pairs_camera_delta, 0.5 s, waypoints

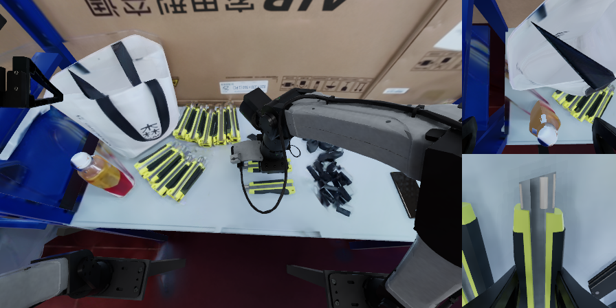R 102 31 573, 2 43 90, -7 -90 44, 32. L -336 -97 331, 6 -2 100, 100 3 -6, 98. Camera 556, -2 -44 -90

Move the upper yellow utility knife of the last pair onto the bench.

R: position x=+2 y=+1 z=+2 rotation rx=+0.3 ry=+0.1 rz=+0.2 grip=+15 | L: position x=+0 y=+0 z=+0
